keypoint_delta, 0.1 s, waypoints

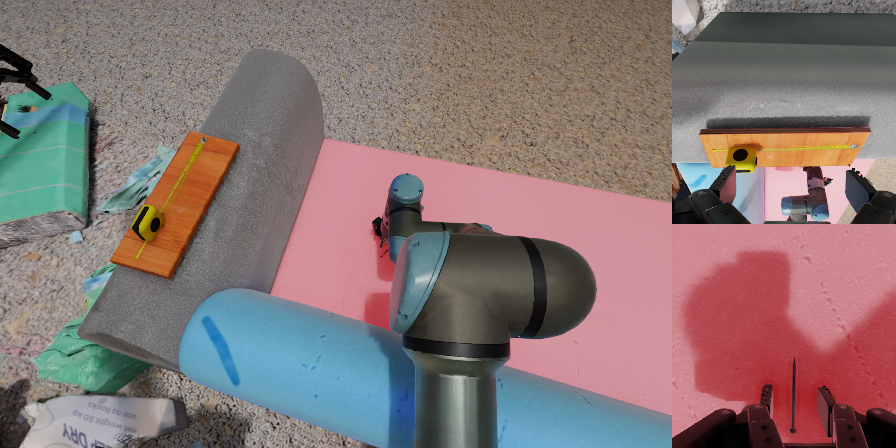R 156 1008 467, 0 100 -1, 69 0 -72, 39. L -530 490 484, 60 79 -15, 24 1 97, 87. Camera 1024, 0 88 48, 100 0 0

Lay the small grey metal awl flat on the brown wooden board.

R499500500529500472475500529 L500500499501500505499501497
